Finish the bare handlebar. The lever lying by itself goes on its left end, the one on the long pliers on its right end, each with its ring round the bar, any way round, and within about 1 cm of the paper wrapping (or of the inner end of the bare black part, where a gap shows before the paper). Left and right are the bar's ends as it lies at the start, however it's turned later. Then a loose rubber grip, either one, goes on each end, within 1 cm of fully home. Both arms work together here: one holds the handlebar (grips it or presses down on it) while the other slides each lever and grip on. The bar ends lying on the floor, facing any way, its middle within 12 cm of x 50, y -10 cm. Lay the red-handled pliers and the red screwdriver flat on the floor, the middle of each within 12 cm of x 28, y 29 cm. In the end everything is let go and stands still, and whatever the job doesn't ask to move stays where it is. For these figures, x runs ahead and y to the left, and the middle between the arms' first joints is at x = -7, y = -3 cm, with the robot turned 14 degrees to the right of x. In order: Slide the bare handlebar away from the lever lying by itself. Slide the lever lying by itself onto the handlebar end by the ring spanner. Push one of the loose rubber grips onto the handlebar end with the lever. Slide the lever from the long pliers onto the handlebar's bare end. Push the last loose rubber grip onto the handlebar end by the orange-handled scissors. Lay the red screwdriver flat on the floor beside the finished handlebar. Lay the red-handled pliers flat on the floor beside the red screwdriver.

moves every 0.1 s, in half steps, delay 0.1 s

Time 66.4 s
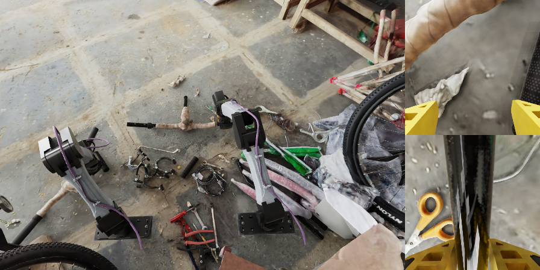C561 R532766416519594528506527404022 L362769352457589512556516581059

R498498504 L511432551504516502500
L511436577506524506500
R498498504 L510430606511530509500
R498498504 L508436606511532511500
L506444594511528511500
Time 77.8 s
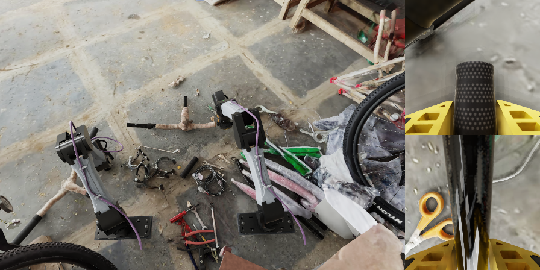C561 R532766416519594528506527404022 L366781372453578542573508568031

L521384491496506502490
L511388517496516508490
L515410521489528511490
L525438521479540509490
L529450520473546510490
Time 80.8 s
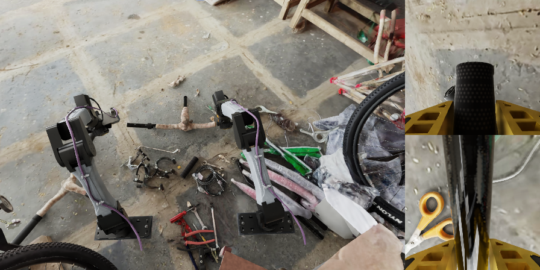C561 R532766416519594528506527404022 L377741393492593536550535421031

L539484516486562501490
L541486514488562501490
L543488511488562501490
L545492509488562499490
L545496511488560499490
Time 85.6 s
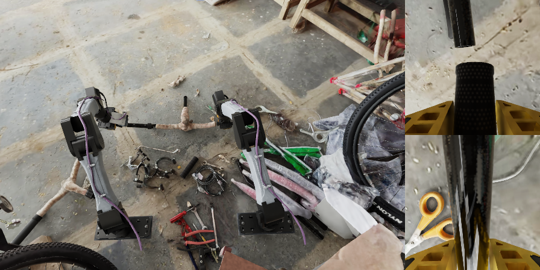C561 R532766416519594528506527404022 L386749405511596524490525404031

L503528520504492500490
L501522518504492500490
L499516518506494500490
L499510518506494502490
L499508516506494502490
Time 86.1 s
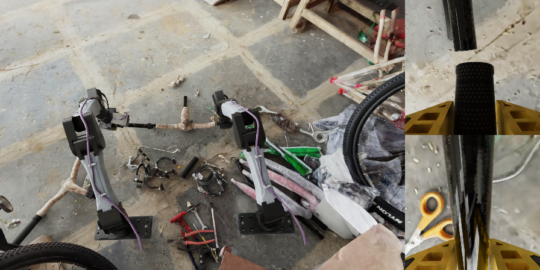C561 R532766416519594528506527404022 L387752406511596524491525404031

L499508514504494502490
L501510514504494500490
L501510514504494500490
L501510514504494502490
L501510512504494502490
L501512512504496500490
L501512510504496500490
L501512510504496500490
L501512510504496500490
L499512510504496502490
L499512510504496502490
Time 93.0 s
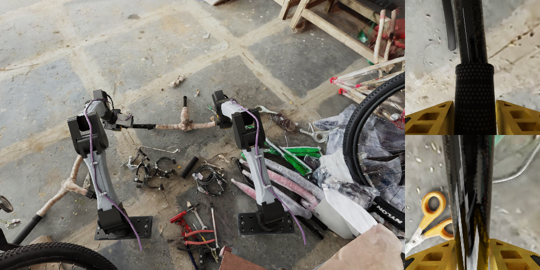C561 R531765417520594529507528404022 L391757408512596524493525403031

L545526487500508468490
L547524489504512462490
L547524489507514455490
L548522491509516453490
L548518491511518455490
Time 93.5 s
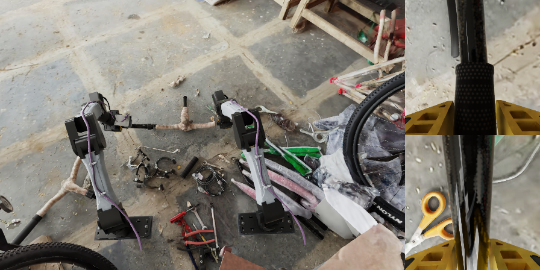C561 R531765417520594529507528404022 L391759408523593527496529404031

L548514491513518455490
L540510492514514459490
L525506490514510463490
L515504487507506478490
L507506484499502488490
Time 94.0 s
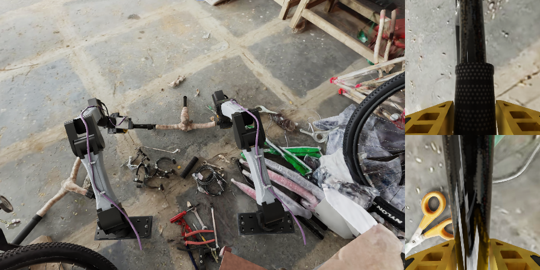C561 R531765417520594529507528404022 L398762409546583532498537407031

L515504483495502490490
L521502483491502490490
L521502483491502490490
L523502483492500492490
L529504484490500493490
L531504484490500493490
L537504484488500493490
L541506483488502493490
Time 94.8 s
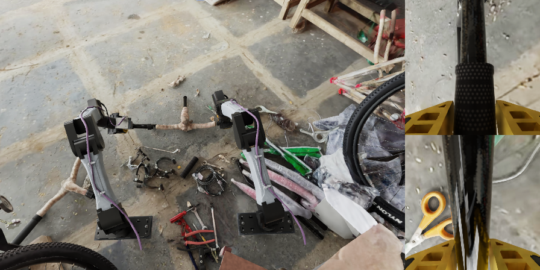C561 R531765417520594529507528404022 L398763409548581533500537407031

L545506485488504493490
L545506485490504493490
L543506485490506493490
L543506485490506495490
L543504485490506495490
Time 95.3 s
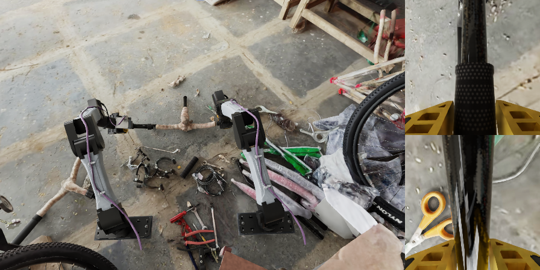C561 R531765417520594529507528404022 L398763408548582533501537407031

L543506485490506495490
L543506485490506495490
L543506485490506495490
L543504485492506494490
R492500500500500504490 L537490490494504504490
R482500499500498506490 L532474494497502516490
R474502500500496508490 L548476491497504512490
R468502500499496510490 L558476491494506506490
R470502498499496510490 L556476491496506500490
R470500500499496510490 L547474489
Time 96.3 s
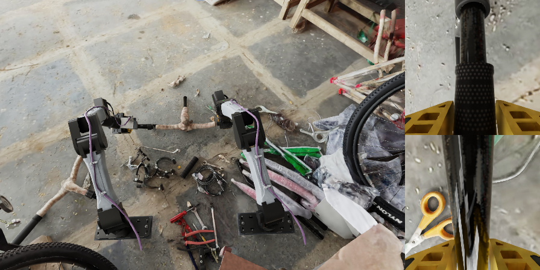C561 R531765416520594528507528404022 L403763409545583532499536407031

R470502500501494510490 L549476487
R470502500501494510490 L559478488496504498490
R470502500501494510490 L568480490494504498490
R470502500501494510490 L574484490494506498490
R470502500499496510490 L579486489496506498490
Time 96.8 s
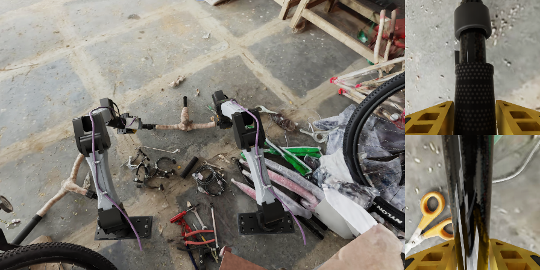C561 R531765416520594528507527404022 L410765409545584532499536407031

R470502500501494510490 L583488489496506496490
R472502500501494510490 L586490491498506498490
R472502500501496510490 L584490491498506498490
R472500502501494510490 L580490491498506498490
R472500502500494508490 L576490491498506498490
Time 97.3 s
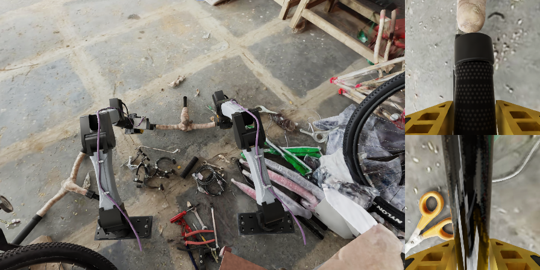C561 R531766416519594528506527404022 L418766409544584532500535407031

R472498502500494508490 L576492491498508496490
R478498503500496506490 L568494492498506498490
R484498503 L560496492498506500490
R490498503500498504490 L554496495498504502490
R494498502500498502490 L550498495498504504490
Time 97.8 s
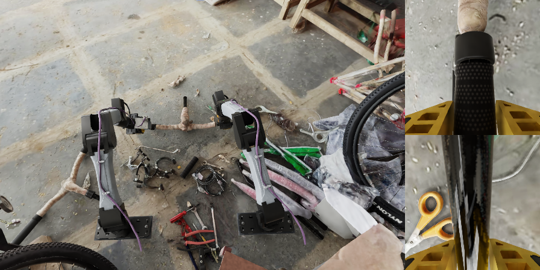C561 R531766416519594528506527404022 L419766410543585532500535406031

R498500502500500500490 L544498497498502506490
R504498502 L538500500500502506490
R506498502 L538500500500502506490
R504498502 L538500500500502506490
R504498502 L538500500500502506490
R504500502 L538500500500502506490
R504498502 L538500500500502506490
R504500502 L538500500500502506490
R504500502 L538500500
R504500502 L538500500
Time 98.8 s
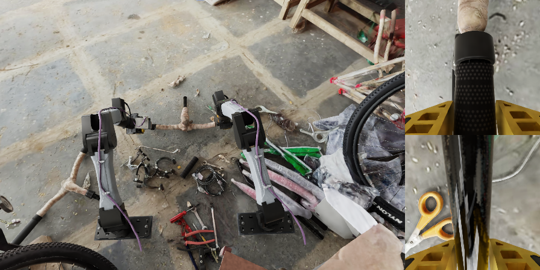C561 R531766416519594528506527404022 L419766410541585532501535406031

R504498502 L538500500
R504500502 L528500500500502504528
R502500502 L520500499500500502528
R500500500 L510500499500500502524
L484500499
L463474490
L453446481
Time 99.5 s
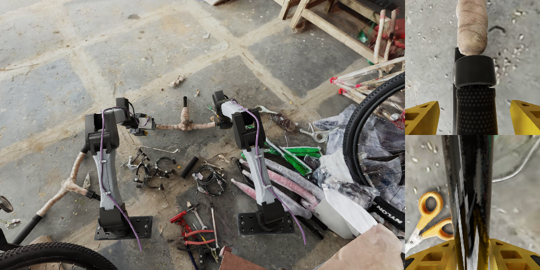C561 R531766416519594528506527404022 L423766410542585531499535406057

L457442481
L487436483497496510500
L520426495495494518500
L548434503492490529500
L570448506488486535500
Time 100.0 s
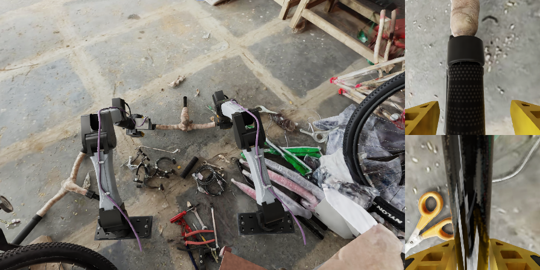C561 R531766416519594528506527404022 L419765407540587530501532405057

L560462504488484533500
L551466509488480537505
L541462520488476539505
L527466518490476537500
L525498509488478533500
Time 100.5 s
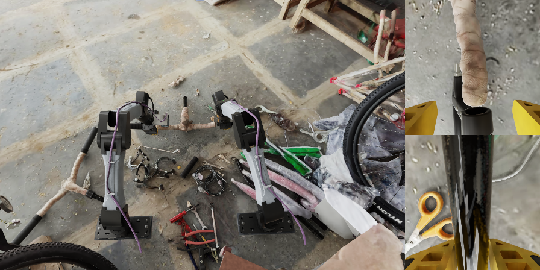C561 R531766416519594528506527404022 L437761408525594524499525403061

L517532489482480529500
L501540482481482525500
L487536485487486521500
L480522495493490516500
L478516507499492514500
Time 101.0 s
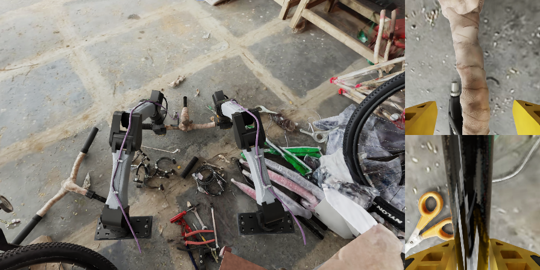C561 R531766416519594528506527404022 L445765410512597519504519402062

L482514507499494512500
L482510503499496510500
L484506505501496510500
L486504507503498510500
L487504511503498510500
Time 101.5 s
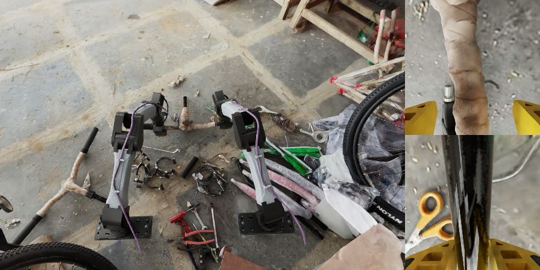C561 R531766416519594528506527404022 L445770409510598518505517402062

L487508513503498510500
L487506515505498510500
L487500511505498510500
L487492513505498510500
L487490513504498508500
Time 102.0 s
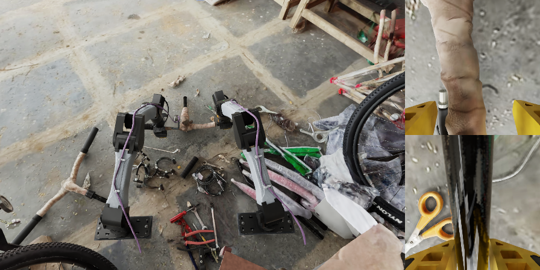C561 R531766416519594528506527404022 L445773409510598517505516401062

L487490513504498508500
L489490513504498508500
L489490513504498508500
L487490513504498508500
L487490511504498508500
L487490511504498508500
L487490511504498508500
L487490511504498508500
L487490511504498508500
L489490511504498508500
L490490509504498506500
L494490508
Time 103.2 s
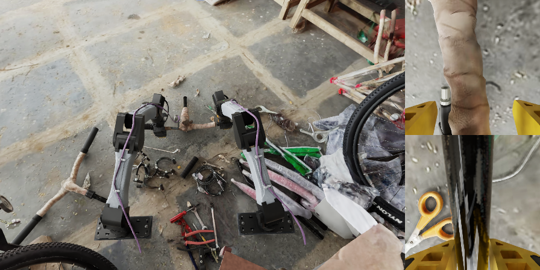C561 R531766416519594528506527404022 L444772410508598518505517402062

L496490508
L498490506
L498490506
L498490506
L498490506
L498490506
L498490506
L500490506
L500492506
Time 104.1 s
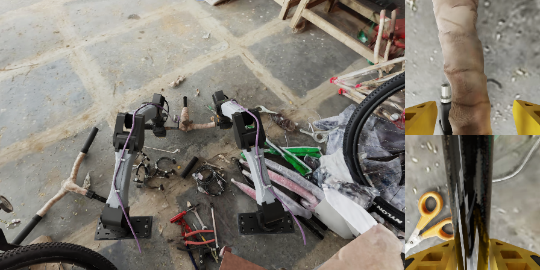C561 R531766416519594528506527404022 L443772410506598518505517402062

L500490506
L500492506502500500460
L500492506502500500460
L500492506502500500460
L502492500500500500472
L502492502500500500472
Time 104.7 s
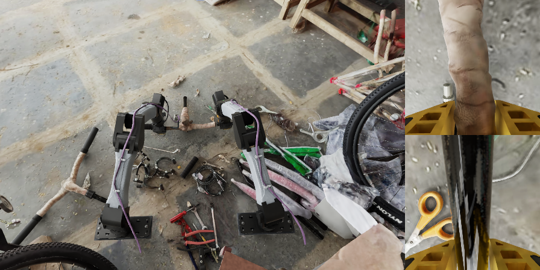C561 R531766416519594528506527404022 L443772411506598519505519402029

L502492502500500500472
L502492500
L502492500
L502492502
L502492500
L502492502
L502492500
L502492500
L502492500
L502492502
L502492502
L502492502
L502492502
L502492502
L502494500
L502494500
L502494500
L502494500
L502494500
L502494500
L502494500
L502494500
L502494500
L502494500
L500494500
L500494500
R500498500500500500534 L500494500
R500500500500500500534 L502494500
R502500502500500498526 L502494502
R510498501502498492500 L502496502
R510460495501496490500 L500496502
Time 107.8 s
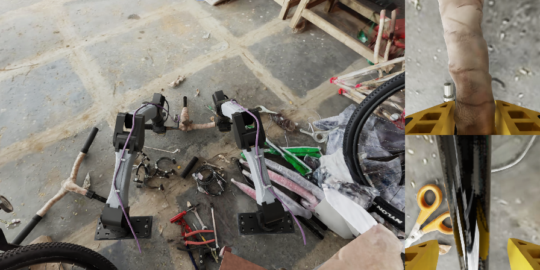C561 R529766416514595528503528404054 L443772411505598519505518402029

R507424490501494490500
R490402467499488490500
R475378451499482490500
R454378431500474492500
R441396411500466494500
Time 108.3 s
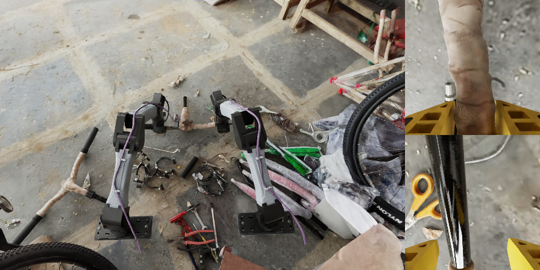C561 R525759410512596526506525403054 L443772411505598519505518402029

R439422391494462492500
R439438387494460492500
R440440395498458494500
R442438395498456496500
R442436397500454496500
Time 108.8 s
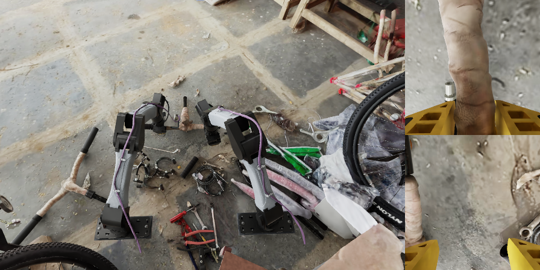C561 R510750385506598519524517405054 L443772411505598519505518402029

R444438399502454498500
R447446391500452496495
R451452389498452496495
R455456386498450496500
R461460380496450494500 L504498500
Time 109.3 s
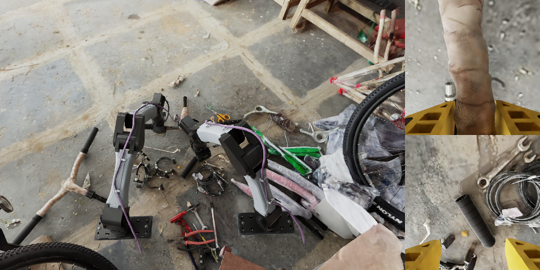C561 R495744361499599514547513413050 L443772411505598519505518402029

R468464376496450494500
R472468373494448492500 L502498500
R482474369493448490500 L502498500
R488478368491448490500
R496484366491448489495
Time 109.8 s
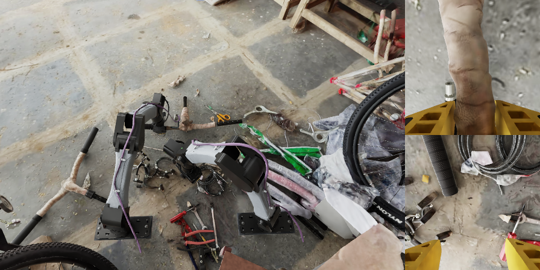C561 R484742337495600507568509427050 L443772411505598519505518402029

R500488368491448489495
R508494369493446488500
R512496369493446488500
R520502371493446488500
R520504375493446490500
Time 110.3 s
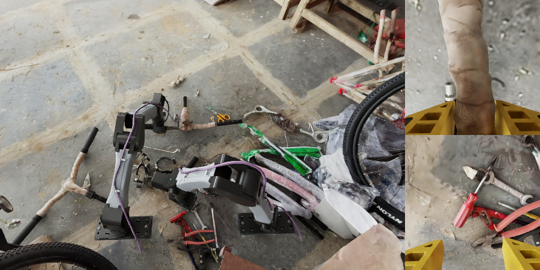C561 R479745304498600495589499454046 L443772411505598519505518402029

R529514376493448488500
R531522380493448488500
R535534384495450488500
R543548389495450486500
R547556411497458488500
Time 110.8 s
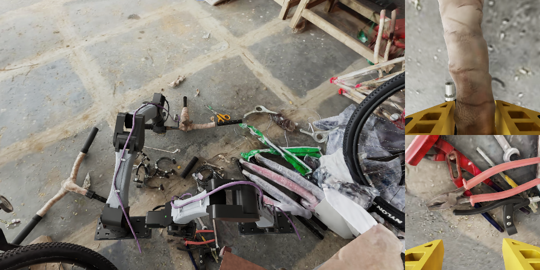C561 R480747278503599488598494480046 L443772411505598519505518402029

R544556433499466490500
R534550464502478494500
R527546482504486496500
R522536497506490498500
R520528505508492498500
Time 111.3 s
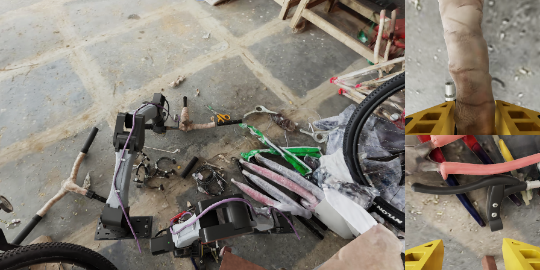C561 R486757261511598484599489499046 L443772411505598519505518402029

R517516509508492498500
R515512513508492498500
R515508515508492496500
R519508517510492495500
R519508517510492493500
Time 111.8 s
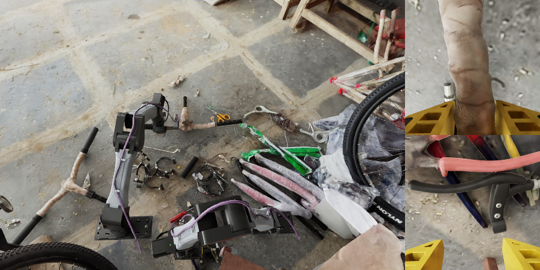C561 R486760260510598484600490499046 L443772411505598519506518402029

R519508517510492493500
R519508517510492493500
R519508517510492495500
R519506517510492495500
R517506517510492495500
R515506517508492496500
R515506517508494496500
R515506517508492496500
R515504517508492496500
R515504517508492496500
R515504517508492496500
R515506517508492496500
R515504517508494496500
R515504517508494496500
R515504517508494496500
R515504517508494496500
R515504515508494496500
R515504515508494496500
R515504515508494496500
R515504517508494496500
R515504517508494496500
R515504515508494496500
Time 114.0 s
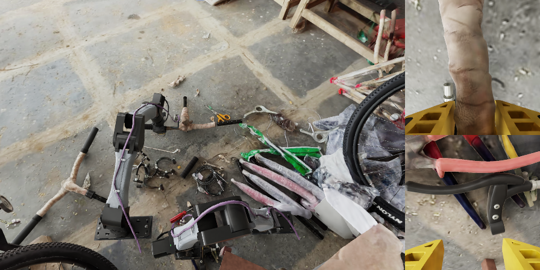C561 R487760260510598484599490500046 L443772411506598519506518402029

R513504515508494496500
R513504515506494496500
R531520508508492498500
R548536501510490499500
R556550495510490503500
R541552489510490507500
R517550491509496511500
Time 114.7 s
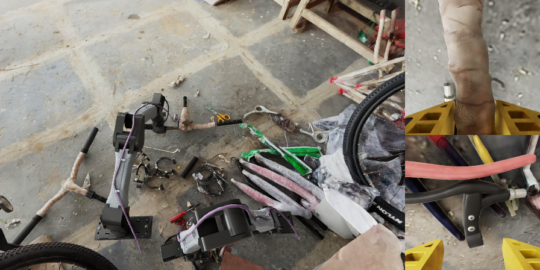C561 R496765259515598487599486505046 L443772411506598519506518402029

R500546494507500514500
R490542499505502512500
R488538501505502512500
R486532503505500510500
R488526503504500508500
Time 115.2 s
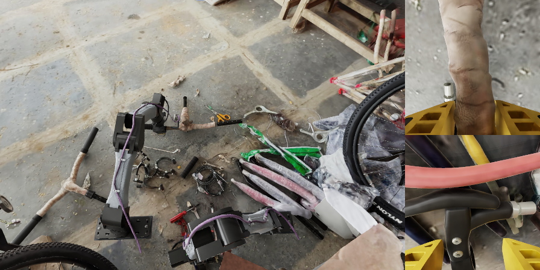C561 R500773257513599489599488506046 L443772411506598519506518402029

R490520505506500506500
R490514505506500506500
R488506505504500506500
R488504505504500506500
R488502507504502504500
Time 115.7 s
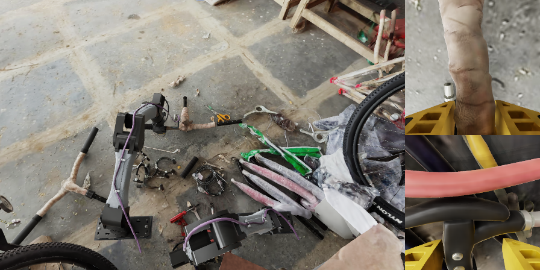C561 R500777257511599489599489506046 L443772411506598519506518402029

R490502507504500504500
R490502507506500504500
R490502507506500504500
R490502507504500504500
R490502507504502504500
R490502507504500504500
R490502507504500504500
R492502506504500504500
R490502507504500504500
R492502506504500504500
R492502506506500504500
R492502506506502504500
R492502506
R492502506
R492502506
R492502506
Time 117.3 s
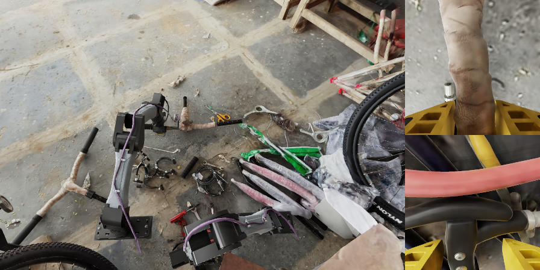C561 R499777257511599489599490506046 L443772411506598519506518402029

R492500506
R494500504
R496500502
R496500500
hold
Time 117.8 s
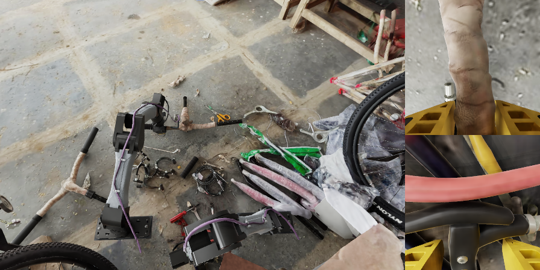C561 R499777257510599491599491505046 L443772411506598519506518402029

hold
R494500500500498500493
R490500499500498500493
R490500499500498500460
R490498499498498500461
R496498500500498500479
R498498502500498498479
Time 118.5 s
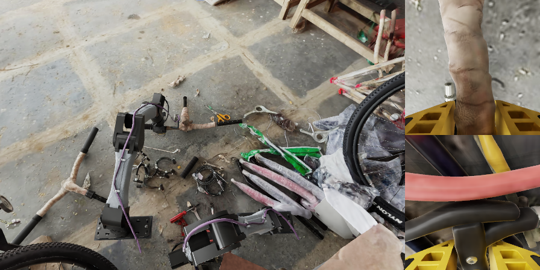C561 R498778257509599491600492505022 L443772411506598519506518402029

R498498502500498498479
hold
hold
hold
hold
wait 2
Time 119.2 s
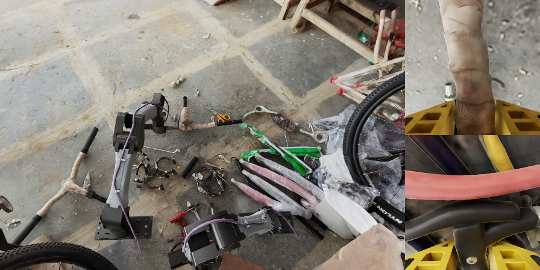C561 R497778257509599491600492505022 L443772411506598519506518402029

R504498502
hold
hold
hold
hold
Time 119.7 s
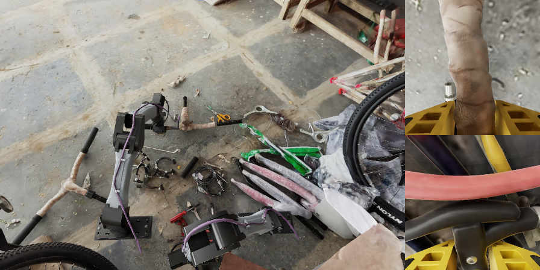C561 R497778257510599492599491506022 L443772411506598519506518402029

R496478498
R494456496
R482428503
R466404508
R447390521498502508490
R444390537498502508490
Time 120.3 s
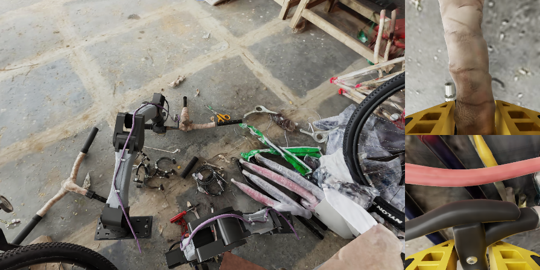C561 R497772258513599492599488507022 L443772411506598519506518402029

R456402567504502506490
R463414590508500504490
R471424612514498505490
R469428624516496507490
R472430630519494511490
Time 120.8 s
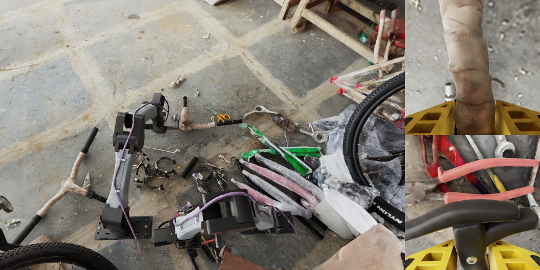C561 R487756270509599493600491502022 L443772411506598519506518402029

R472430634521494511490
R476432636523494511490
R480432637523494509490
R488434639524494507490
R495434643526494504490
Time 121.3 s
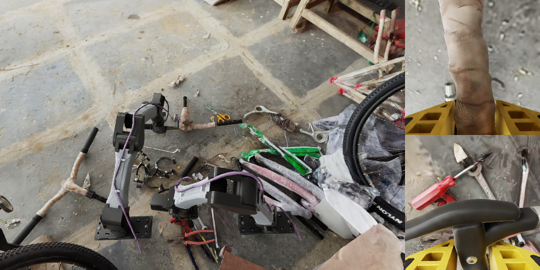C561 R484748296507600502600493499022 L443772411506598519506518402029

R505436642526494502490
R511436644528494500490
R521438643528496498490
R527440645528496496490
R539444642528496492490
